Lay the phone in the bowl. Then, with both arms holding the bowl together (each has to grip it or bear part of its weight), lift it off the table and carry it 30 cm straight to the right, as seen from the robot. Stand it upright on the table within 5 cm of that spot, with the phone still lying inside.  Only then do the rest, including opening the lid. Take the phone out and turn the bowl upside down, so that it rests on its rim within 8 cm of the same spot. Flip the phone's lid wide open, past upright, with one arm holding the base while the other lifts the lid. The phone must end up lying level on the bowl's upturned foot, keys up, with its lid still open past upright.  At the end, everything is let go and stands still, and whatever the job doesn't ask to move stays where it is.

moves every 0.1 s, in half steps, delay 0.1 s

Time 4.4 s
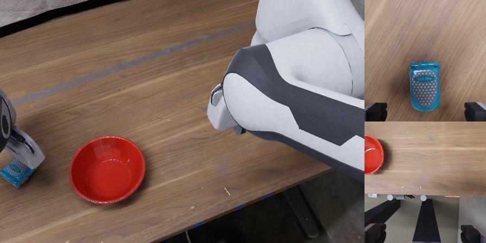C557 R534653346500600496591502540077e581564244 L411707360500600500418500558079e434580275

L501506503
hold
hold
L499496497
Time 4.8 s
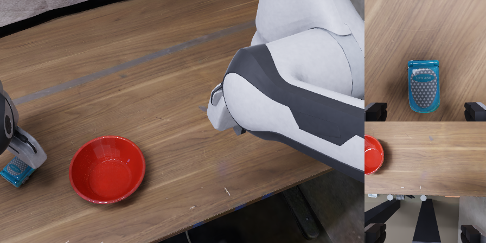C557 R534653346500600496591502540077e581564244 L411709361500600500418500557079e434581276

L499496497
L501496498
L501496498
L501496498
L501496498
L501496498
L501496498
L502512496
L502526496500498500500
L502546495
L502562495502496501500
L502568496
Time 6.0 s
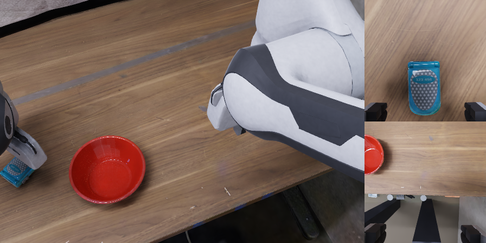C557 R534653346500600496591502540077e581564244 L411710361500600499418501557079e434582277

L500556500
L500548500
L500538504
L499534506
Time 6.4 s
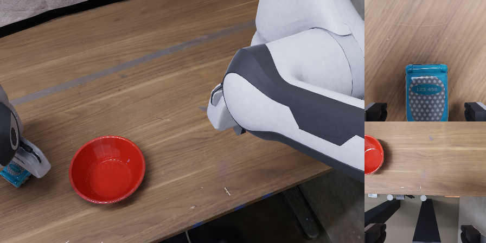C557 R534653346500600496591502540077e581564244 L411717359500600498417501556079e433585280

L499534506504498502500
L499534506
L499530508
L500530509
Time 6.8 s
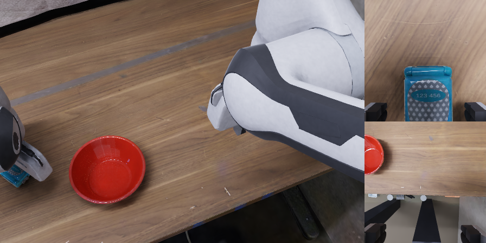C557 R534653346500600496591502540077e581564244 L411720359500600498417501556079e433587281

L500530509
L500526511
L500524511
L498518510
